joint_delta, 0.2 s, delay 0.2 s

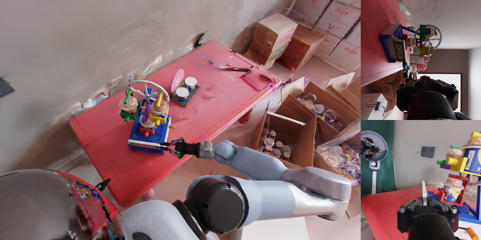R joints -116 35 48 112 35 32 -26, 340 -247 99, 72 69 -13, 70 -69 20, 11. L joints 22 -13 47 -126 -134 23 26, 279 -11 210, 17 -99 0, 0 0 100, 0. Camera -22 -100 883, 44 -33 -83, -59 -81 0

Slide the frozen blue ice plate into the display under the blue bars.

R522518492489494492483489
